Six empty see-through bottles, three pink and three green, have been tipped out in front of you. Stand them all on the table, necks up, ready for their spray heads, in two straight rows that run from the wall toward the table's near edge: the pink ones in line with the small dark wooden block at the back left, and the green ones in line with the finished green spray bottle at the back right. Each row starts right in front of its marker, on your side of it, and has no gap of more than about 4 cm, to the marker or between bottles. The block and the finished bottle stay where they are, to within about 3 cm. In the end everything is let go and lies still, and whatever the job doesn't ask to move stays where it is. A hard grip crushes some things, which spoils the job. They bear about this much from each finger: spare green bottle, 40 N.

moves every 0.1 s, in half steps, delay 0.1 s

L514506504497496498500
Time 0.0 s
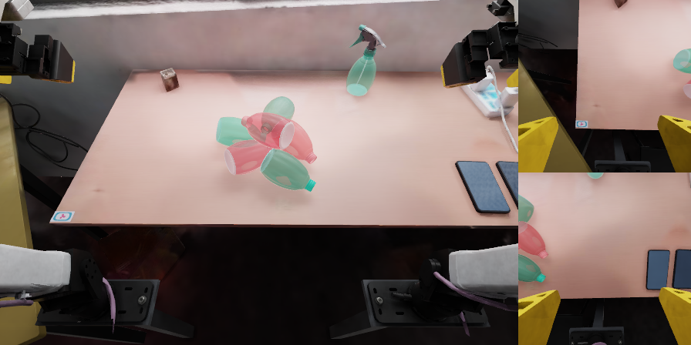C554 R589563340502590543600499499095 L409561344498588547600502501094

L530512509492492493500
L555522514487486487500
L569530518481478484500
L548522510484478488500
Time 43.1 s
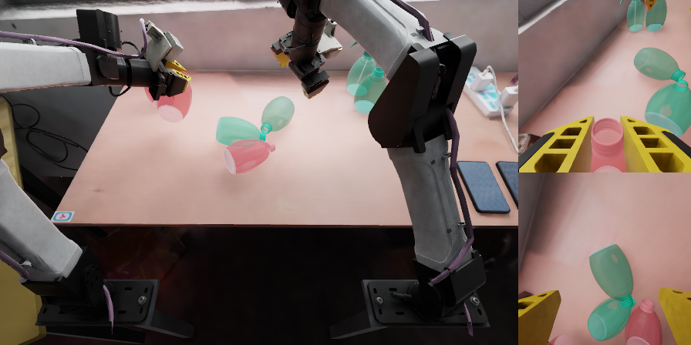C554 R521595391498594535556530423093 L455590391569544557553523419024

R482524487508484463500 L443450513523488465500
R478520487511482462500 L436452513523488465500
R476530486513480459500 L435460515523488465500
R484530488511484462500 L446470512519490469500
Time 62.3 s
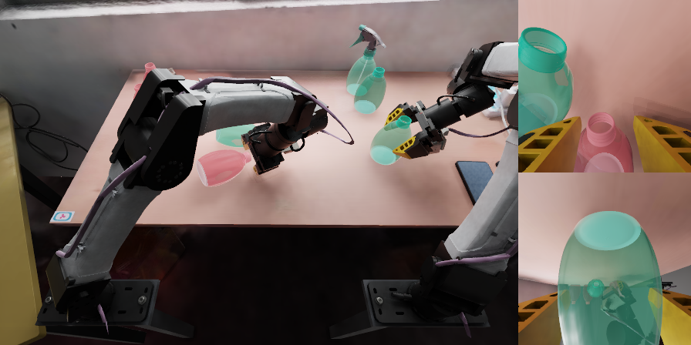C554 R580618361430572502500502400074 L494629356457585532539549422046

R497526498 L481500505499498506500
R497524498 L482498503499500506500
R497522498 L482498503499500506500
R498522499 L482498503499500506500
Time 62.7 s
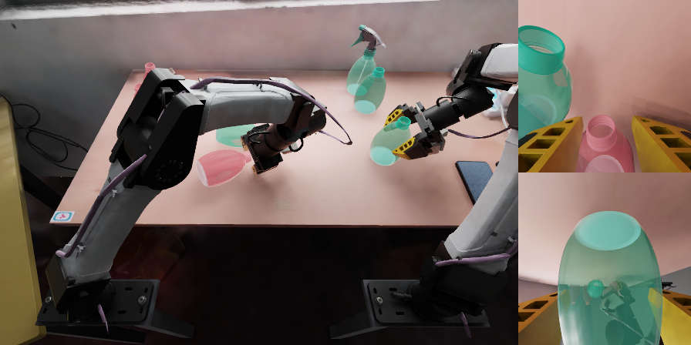C554 R580619361430571502500503400074 L493629356458585532539549422046

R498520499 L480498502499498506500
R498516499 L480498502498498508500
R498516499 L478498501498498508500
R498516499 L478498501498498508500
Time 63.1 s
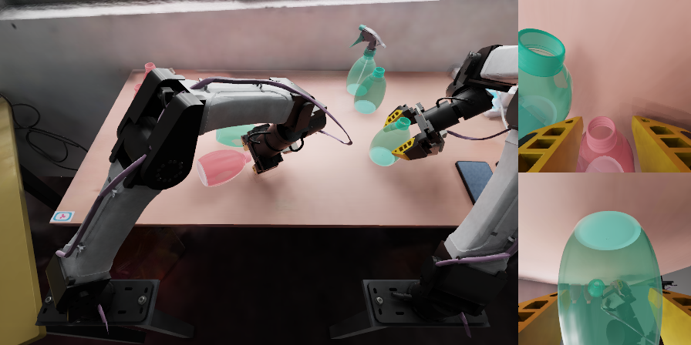C554 R580619361429570502499502400074 L494629356458585532538549422046

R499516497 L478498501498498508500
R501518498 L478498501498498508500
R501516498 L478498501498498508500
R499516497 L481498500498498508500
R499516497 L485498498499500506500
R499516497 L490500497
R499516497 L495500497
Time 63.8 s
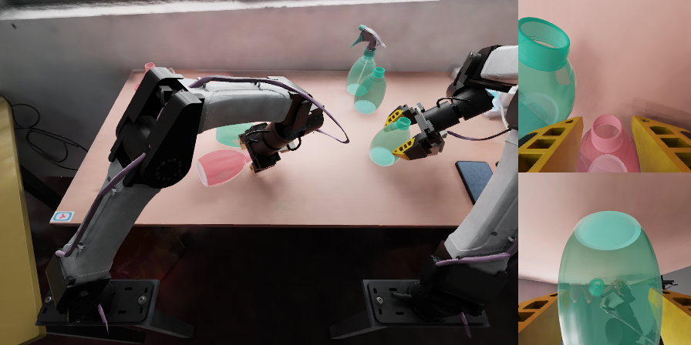C554 R580619361429570502499502400074 L492629357456584531538549422046

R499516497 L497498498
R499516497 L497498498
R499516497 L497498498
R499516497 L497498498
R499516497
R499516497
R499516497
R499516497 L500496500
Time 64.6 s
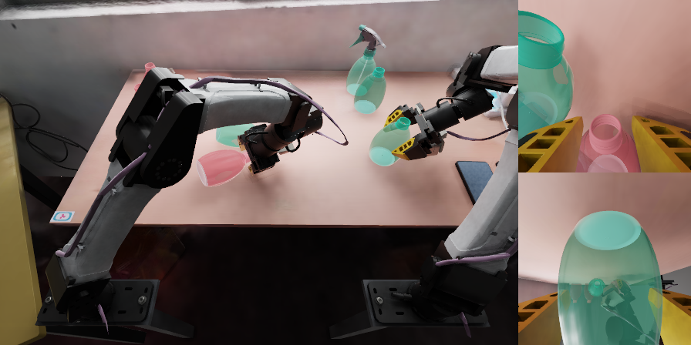C554 R580619361429570502499502400074 L491630356455584531537549421046

R499516497 L500496500
R499516497 L501496498
R501516498497498498521 L501496498500500500495
R499516497497498498521 L503496499500500500495
R499514497497498498513 L502494501500500500491
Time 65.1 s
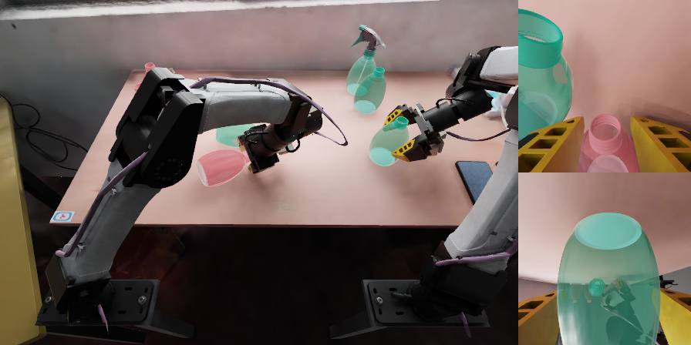C554 R580620361428570502498501400087 L491630356455584531537549421042

R499504497 L503494499500500500491
L503494499500500500491
L502496501501500498491
L503494502501500498491
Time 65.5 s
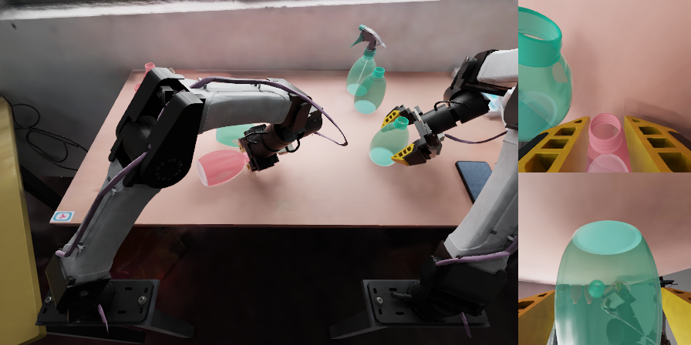C554 R580621361428569502498501400094 L491630356454584531537549421030

L503496502501500498491
L504496500501500498491
L503496502501500498495
L504496500501500498495
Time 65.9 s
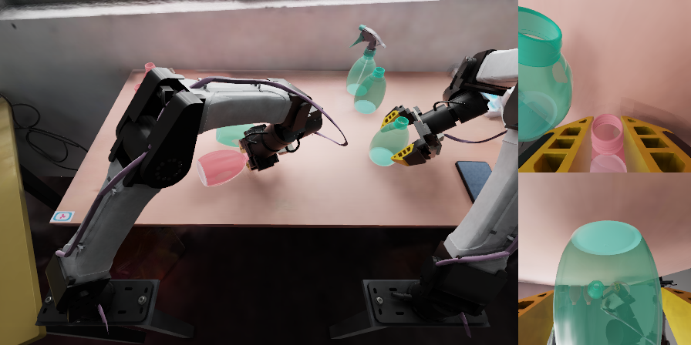C554 R580622361429570501499500400094 L491630356454584531537549421024

R507476500503498499500 L503482502502498497495
R513454501505496499500 L503470502503498495506
R507424500516488500500 L500448507504494489500
R501398498526482499500 L497426512508492484500
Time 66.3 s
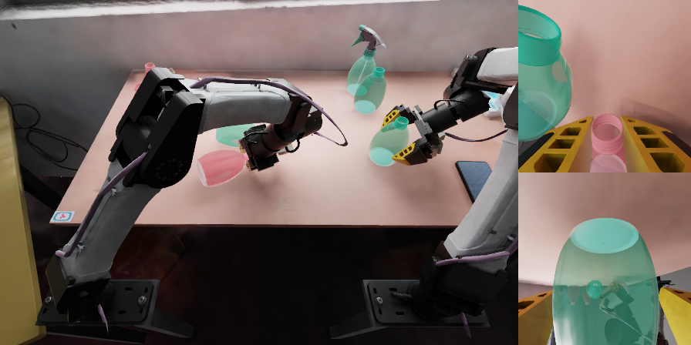C554 R580620361429570500501501400094 L490630356454583531537549421024

R485390491537474501500 L492408521511488474500
R473382486544470501500 L489398526513486466500
R463390485548468501500 L486406527514486462500
R453400488550464502500 L483424525513486463500
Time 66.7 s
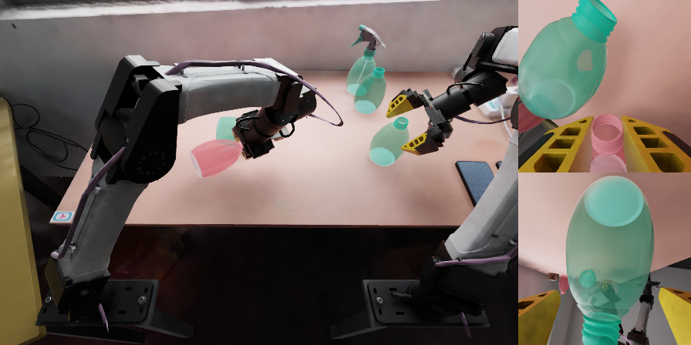C554 R579608360430571501513514402094 L487619360459585532545550425024

R450414491552464503500 L481442524511490462500
R450422491551464505500 L485450526514492462500
R452430490551464505500 L484450527516494461500
R452436490551464505500 L485444533520496459500
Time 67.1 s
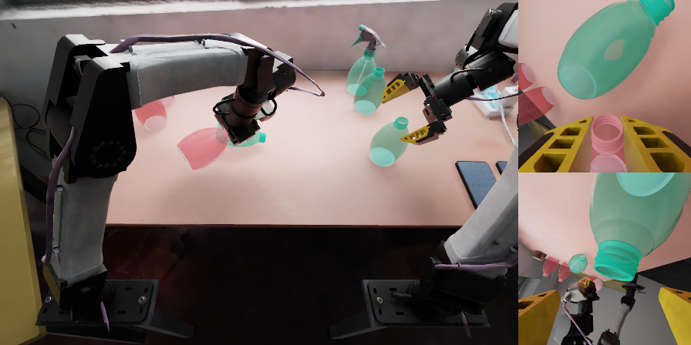C554 R572598358430572503531534411094 L480612363468588534556547432024

R452446490551464505500 L485444533523498458500
R451450492551464505500 L484446535523500458500
R454456496554464504500 L482450534525500459500
R455458501556464503500 L485450537526502457500
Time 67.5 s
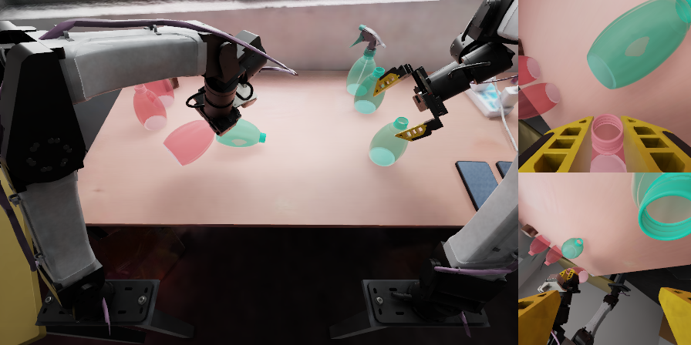C554 R565592355430571504548551429094 L471605366479589540566543438024

R457462505557464502500 L484452535527502458500
R458462508557462502500 L484450535528504456500
R458466512559462503500 L485450533530504457500
R460470513558462504500 L485448533532504459500
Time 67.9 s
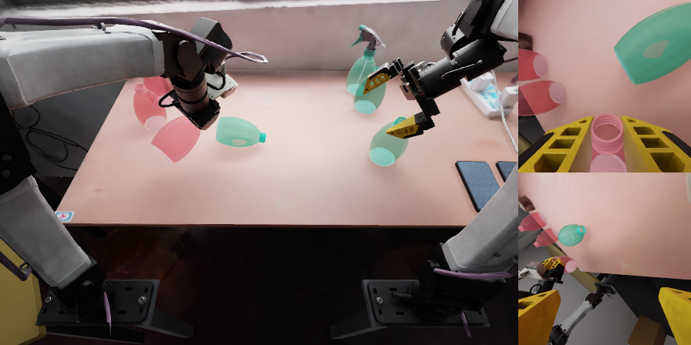C554 R559590355430571505560563451094 L462603368490588547573538444024

R458474515558462504500 L487448534534504460500
R459474517558462504500 L487450534535506458500
R458476519560462506500 L486450531536506459500
R457476521561462507500 L486448531538506460500
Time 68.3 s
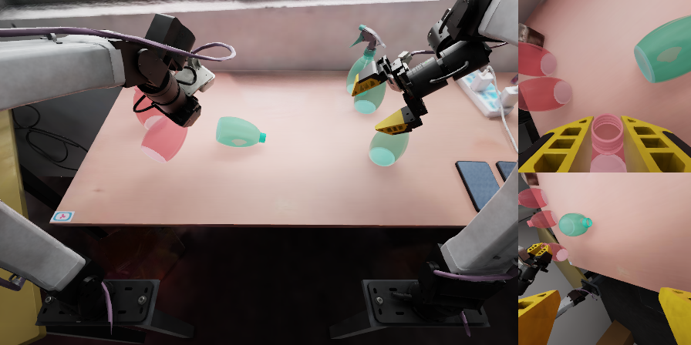C554 R554590356429571506567569473094 L455601369499584554579534449024

R456478523561462507500 L489444533540508461500
R457480525561462507500 L489440533540508461500
R456482527563462508500 L489440533542508462500
R456484530563462508500 L489440531543510463500
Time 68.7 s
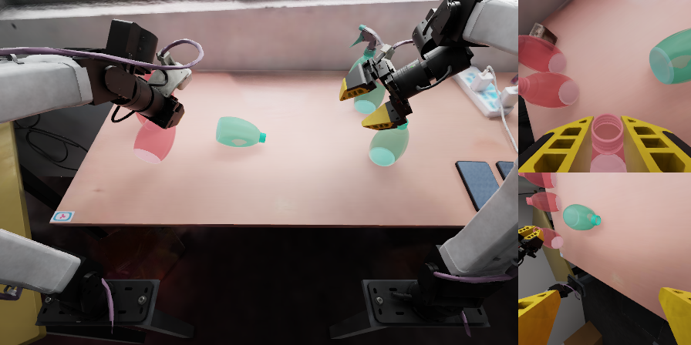C554 R548592357428569507570572501094 L447600369507578562585528455024

R456484530562462509500 L491440530545510464500
R454484533564462510500 L489436531546510467500
R453488532564462510500 L490432532547510468500
R453494532562460509500 L490430532547510468500
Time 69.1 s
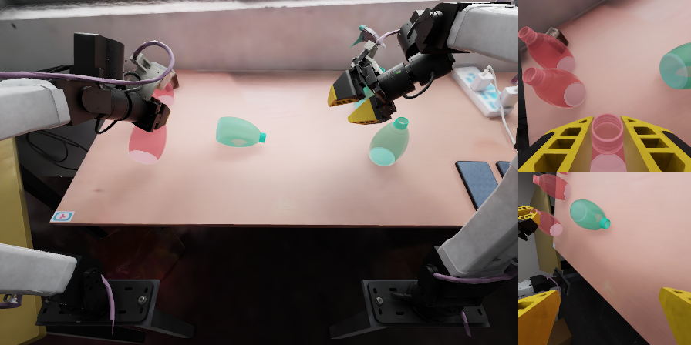C554 R542594359427568509567569529094 L440599370515569571589522460024

R452498534561460511500 L489430531550512467500
R452500537561462511500 L488428528550512467500
R452510534558462512500 L488428528551510470500
R452514534557462511500 L488424528551510470500
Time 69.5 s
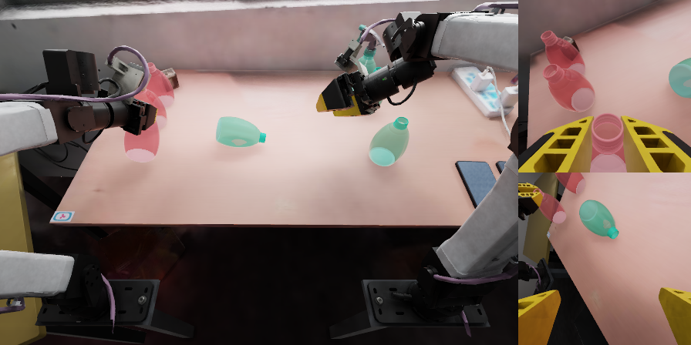C554 R536596362425565511558559556094 L433599371520558579592516464024

R452512534558462512500 L488422528552510468500
R452510534561462511500 L485422526552510468500
R451510531560464513500 L487426522550512472500
R451510531560464513500 L489430519549512473500
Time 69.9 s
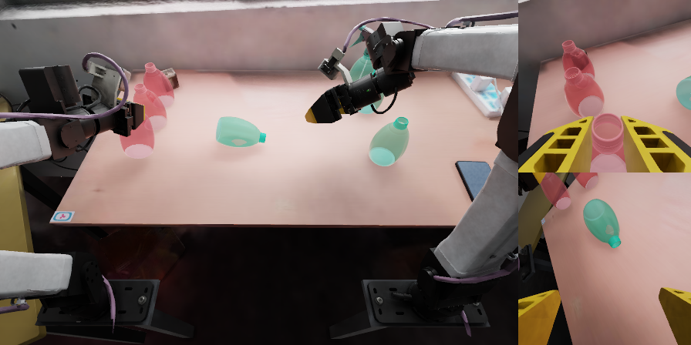C554 R530601365422562511546544577094 L426597372524544587595510469024

R449510530560464513500 L491440515545514476500
R448512529560464513500 L493446512542514476500
R461502523548472513500 L503446511537514485500
R463498522544476512500 L508446510535514488500
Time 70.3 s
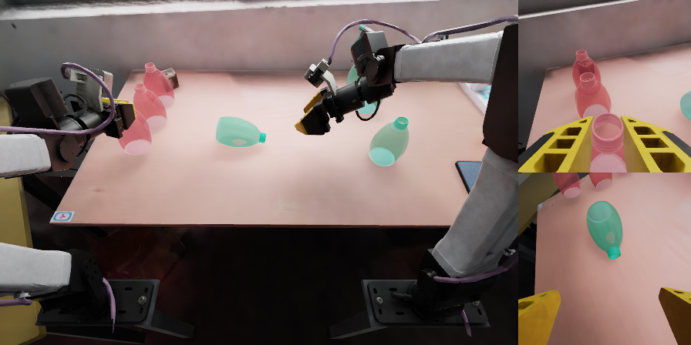C554 R523606367420559512532526591094 L421596373527531591596502471024

R467496520539478512500 L511446509534514490500
R465498519538478511500 L506454506531512491500
R472496511529482510500 L507458504526510492500
R476496509523486512500 L512458503524510496500
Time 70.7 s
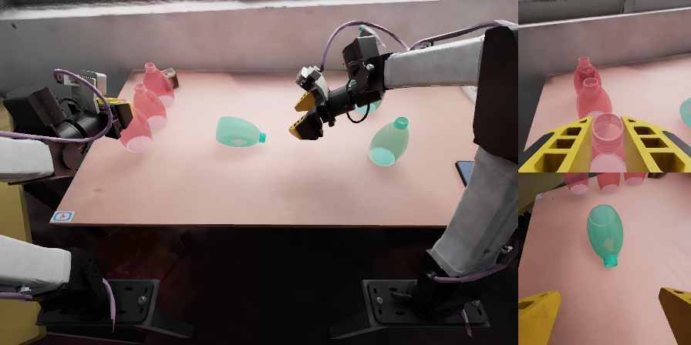C554 R519609370418556513523511597094 L420596374529524593595499470024

R478492510521488512500 L514456504523512497500
R476494509519488511500 L512462503523510497500
R474496508517488510500 L512468503520510498500
R473496507517488510500 L511470502518510497500
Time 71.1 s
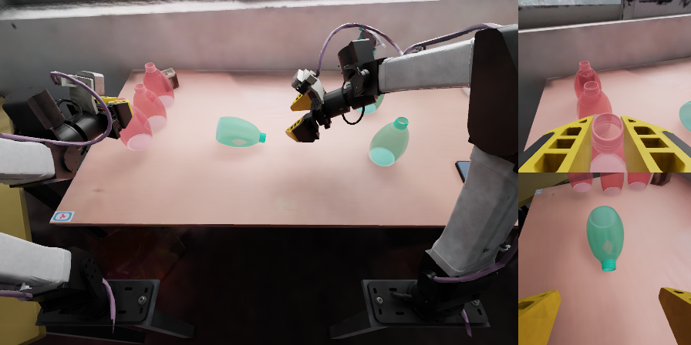C554 R517610370418555514520506598094 L420595374530520593595499470024

R475496506514490511500 L511466502518510497500
R483494506513492510500 L511464502517510499500
R488492504510494511500 L513466501517510499500
R491488504508494510500 L513466501516510500500
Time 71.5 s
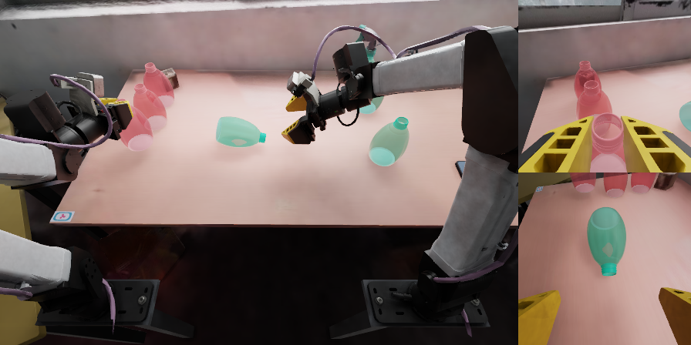C554 R515611371417554514518502598094 L420595374530519593595499470024

R491488504508494510500 L513466501516510500500
R491488504508494510500 L512468503516510500500
R491488504507494509500 L512468503516510500500
R492488502507494509500 L512468503516510500500
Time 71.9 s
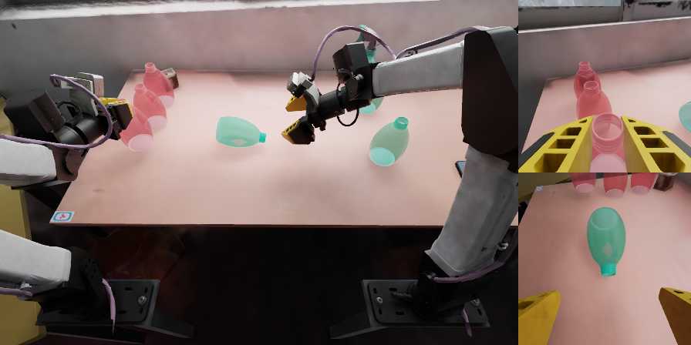C554 R515611371417554514517501598094 L420595374530519593595499469024

R492488502507494509500 L512466503516508500500
R492488502505496510500 L512466503516508500500
R492488502505496510500 L511470502514508499500
R492488502505496510500 L509472501512508500500
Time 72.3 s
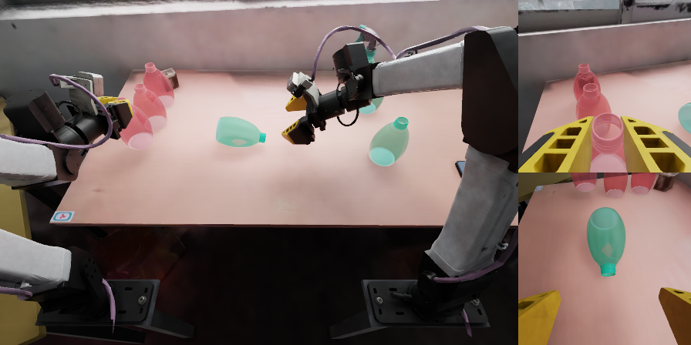C554 R515611371417554514517501599094 L420594374531517593595499469024

R492486502505496510500 L509476501512506500500
R491486504505496510500 L509476501512506500500
R492486502504494509500 L509476501512506500500
R492486502504496509500 L508476502512506500500
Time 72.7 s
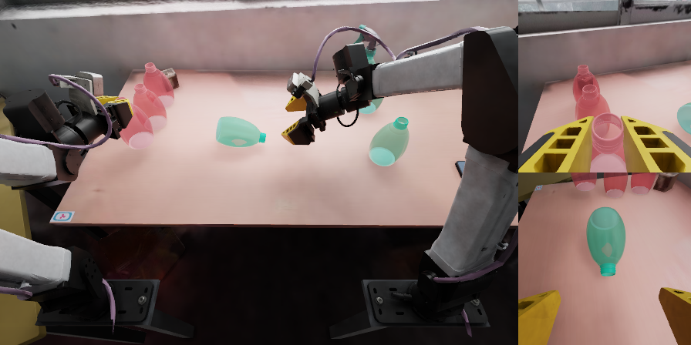C554 R515611371417554514517500599094 L420594374532517593595499468024

R492486502504496509500 L508476502512506500500
R492486502504496509500 L508478502510506499500
R492486502504496509500 L509476501509506501500
R492486502504496509500 L509476501511506502500
R492486502504494509500 L506476501511506502500
R492486502504496509500 L506476501511506502500
R492486502504496509500 L508476502509506501500
R491486504504496509500 L508476502509504501500
R491486504505496510500 L508476502510504499500
R491486504505496510500 L508476502509504501500
R477504507505494508495 L508488502511504502500
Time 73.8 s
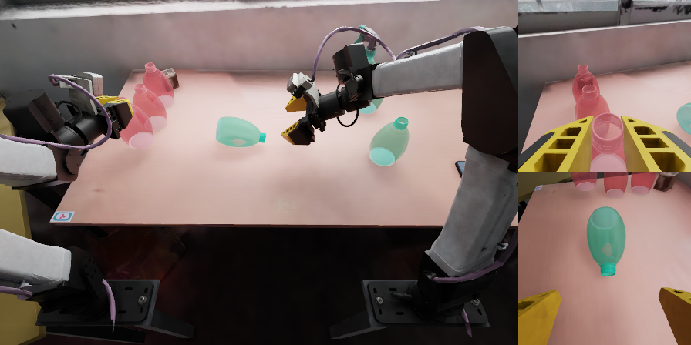C554 R515611371417554514517500599094 L420594374532517593595499468024

R464524509505494508495 L507500504511504502500
R452542511504494509491 L507512504511504502500
R449548516505496508491 L507516504511504502500
R454542519507500509491 L507506504515504502500
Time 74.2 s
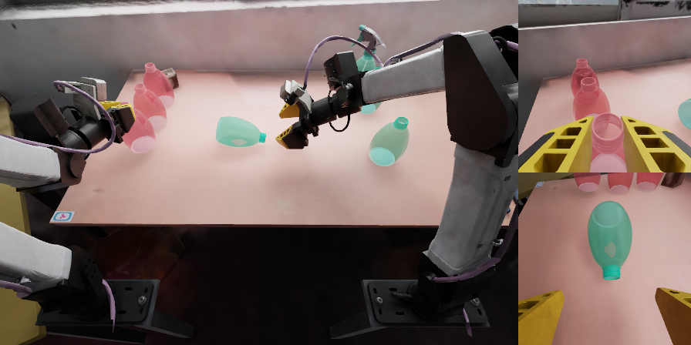C554 R511617370416554511514502599085 L420599374532519593595498468024

R460534520509502508491 L506494506517504503500
R467524520509502508491 L506486506517504503500
R476510521509502508491 L507482504515504502500
R481508519508502507491 L508486502513504501500
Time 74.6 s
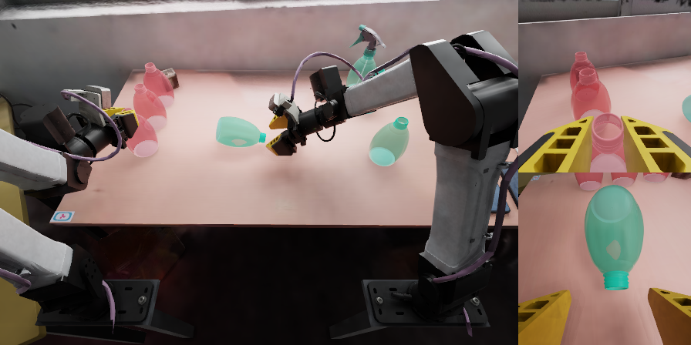C554 R505625371416553510513502599072 L420602374532517593595498468024

R483506517508502507491 L509490501511504502500
R482506515508502507494 L509492501509504501500
R482508515506502506500 L507494500509504501500
R483506513506502506500 L507498500507504500500
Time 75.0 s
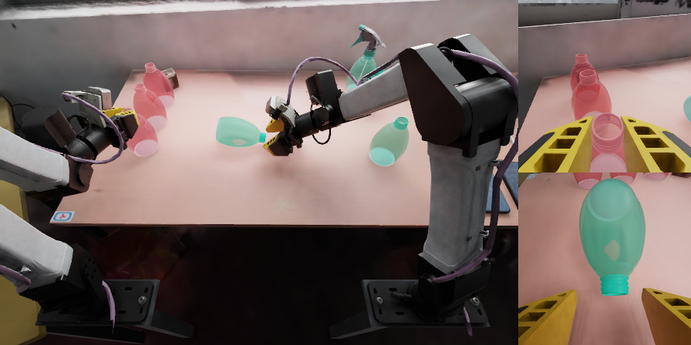C554 R503628371416552511514502599061 L420602374532515594595500468024

R484508511506502506500 L507500500507504500500
R484508511506502506500 L508502498504504500500
R486504512506502506500 L508502498
R491500511506500506500 L508502498
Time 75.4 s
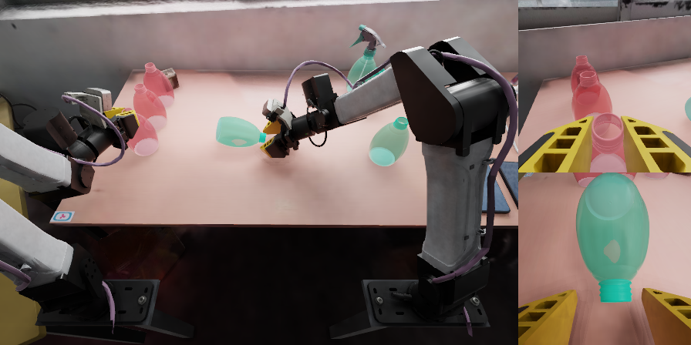C554 R501630372415552512514501599061 L420603374532513594595501468024

R494496510506500506500 L508502498
R496492511506500506500 L508502498
R496492511506500506500 L508502498
R496492511506500506500 L508502498
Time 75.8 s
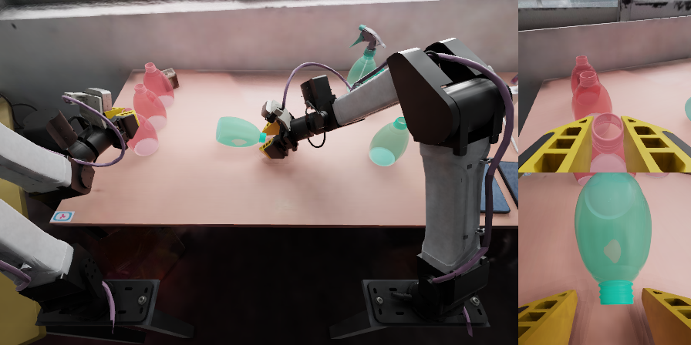C554 R501630372415552511514501599061 L420602374532513594595501468024

R496492511506500506500 L505502499
R496492511506500506500 L505504499
R495492509504500505500 L503504499
R497492505 L504504498
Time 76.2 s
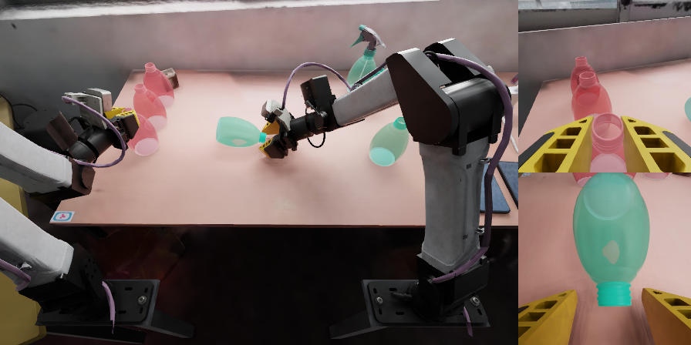C554 R500630373415551513515500599061 L421602374532512594594501467024

R498494503 L503504499
R499494502 L505504499
R499496502 L504504498
R499496502 L503504499
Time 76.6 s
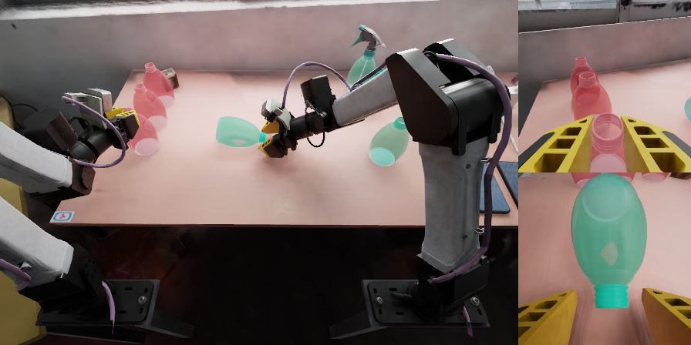C554 R500630373415551513515500599061 L421602374532512594594501467024

R499496502 L503504499
R499496502 L503504499
R499496502 L503504499
R499496502 L503504499
R499496502 L504504498
R499494502 L504504498
R497494501 L504504498
R497494501 L503504499
R497494501 L503504499
R500494500 L503504499
R498494499 L503504499
R497494501 L503504499
R497494501502500501495 L503504499498502499540
R499494502502500501495 L503504499498502499540
R500496500502500501491 L503500499500502500540
R500496500502500501491 L499488502504500500517
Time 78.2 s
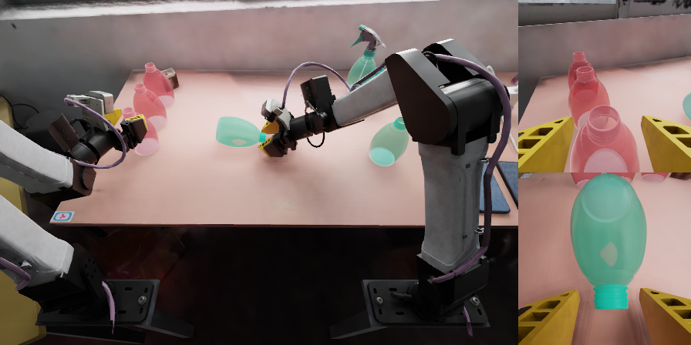C554 R500630373415550513515500599056 L421605374533514593594499466067

R500496500500500500491 L499484502506500501509
R501498498500500500491 L498482503506500501500
R501498498500500500491 L498484503506500501500
R501498498500500500491 L498482503506500501500
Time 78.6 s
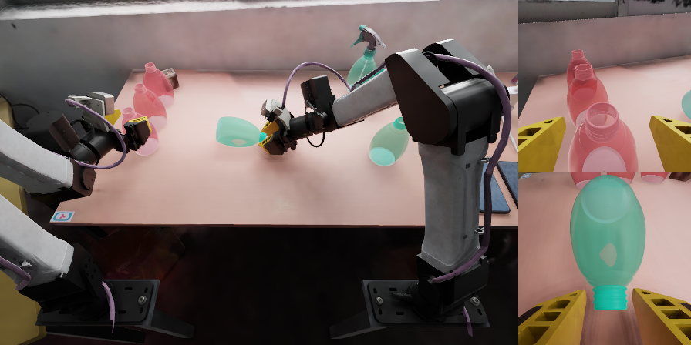C554 R500630373415550513515499599040 L421605374534515593594499466079

R501498498500500500491 L500482504506500501500
R501498498500500500491 L500482504506500501500
R501498498500500500491 L500480504508500502500
R501498498500500500491 L498480503508500502500
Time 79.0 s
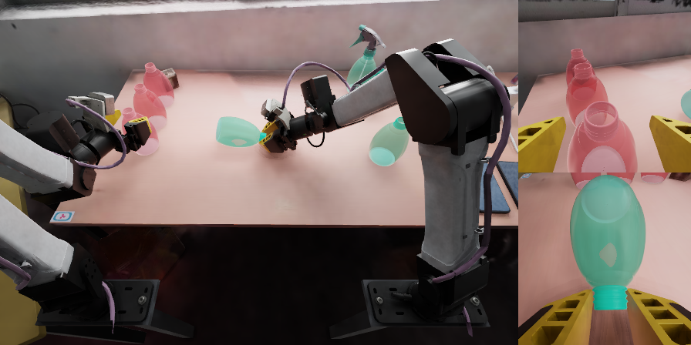C554 R500630373415550513515499599027 L421605374534515593594499466079

R501498498500500500491 L498480503508500502500
R501498498500500500491 L498480503508500502500
R499498497500500500491 L498480503508500502500
R499498497500500500495 L500480504508498502500
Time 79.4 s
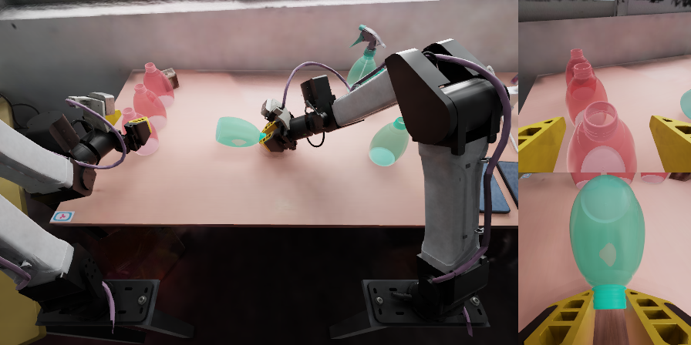C554 R500630373415550513515499599024 L421605373534515593594499465079

R501498498500500500495 L500480504508498502500
R502484501499500497495 L496478502508498502500
R503470502500498493506 L493474500508498502500
R508452507499498486500 L492470498508498502500
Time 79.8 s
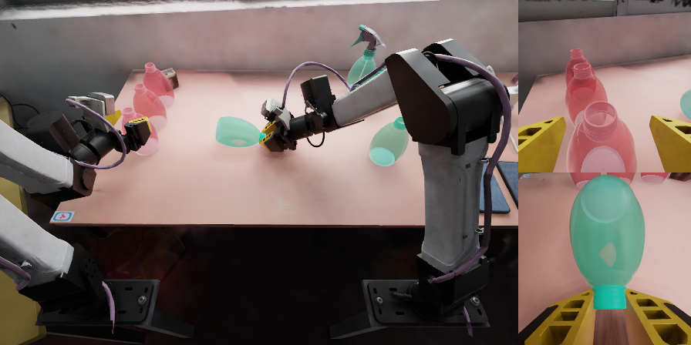C554 R500630373415550513515500599024 L421605373534515593594499465079

R512436512501498479500 L494464494508498502500
R520420517505498473500 L492458490508498502500
R528414519506498466500 L491456488508498502500
R541418513506496459500 L489460487506498501500
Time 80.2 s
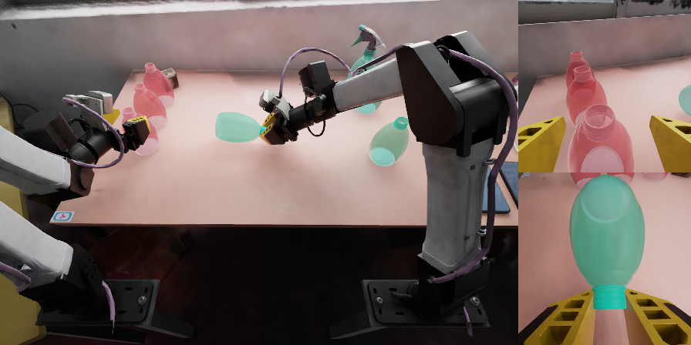C554 R501623375419557510513501599024 L421603372534515593594499465079

R551428505504496454500 L491464488
R565438497501494447500 L491466488
R579440494501494444500 L491466488
R591440492501492440500 L492466486
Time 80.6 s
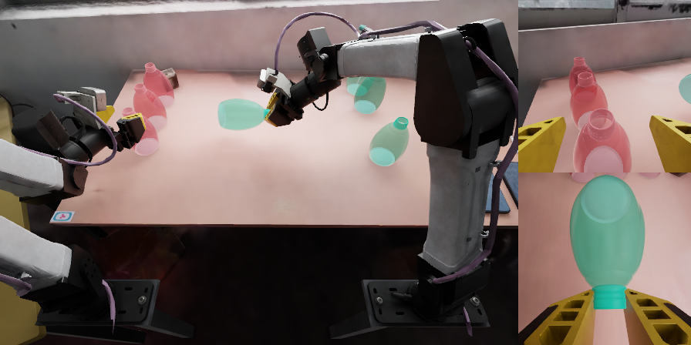C554 R505612379430571511511496599024 L420600371534514593594499466079

R602448489500492437500 L492466486504500505500
R583474482498492450500 L495472490
R587490480496492449500 L493474491
R594502479493492445500 L493474491
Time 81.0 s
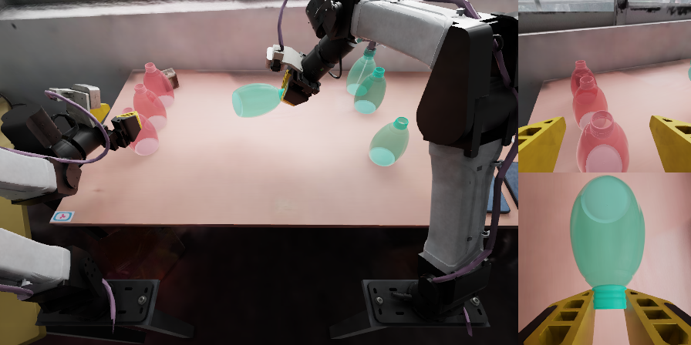C554 R516600380448585513506488599025 L420597369534515593594499465079

R580500487495492455500 L492474493
R587492494498492452500 L493466491505498503500
R597494493499492448500 L495466492505498503500
R584498492497492454500 L494468494505498503500
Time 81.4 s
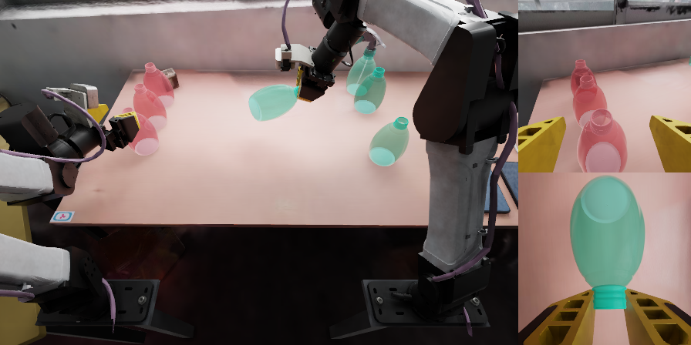C554 R525598381463592513502487599025 L420596367534516593594498466079

R591496492498490452500 L491468495507498504500
R601496491498490450500 L491468495507498504500
R588496492497490454500 L491468495507498504500
R596494492498488452500 L494462494509500505500
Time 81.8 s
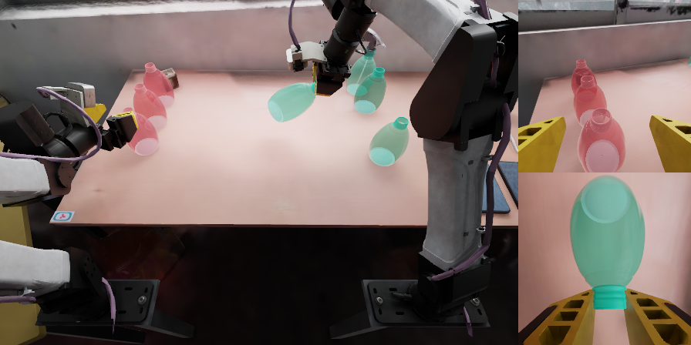C554 R536596382480597515497484599025 L419595366534516593594498466079

R600494492499488448500 L492462493507500504500
R588496490497488454500 L493464496507498504500
R596492495498488452500 L493460496509498505500
R602488498499486448500 L493458496509498505500
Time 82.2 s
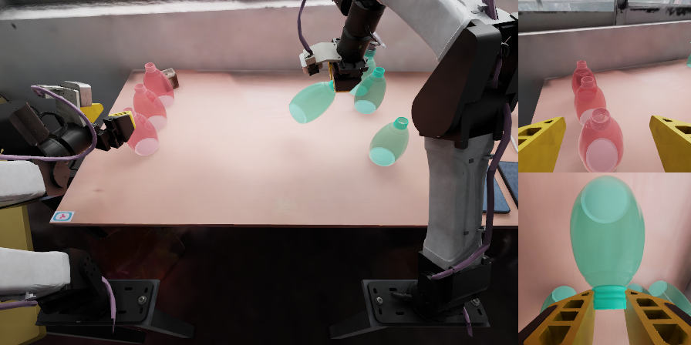C554 R549594382499599516489484598025 L419593365534517593594498466079

R588488497499486455500 L492460498509498505500
R594486498499486451500 L490456497509498505500
R600486500499484448500 L490454494510500506500
R585486498497486454500 L490454497510500506500
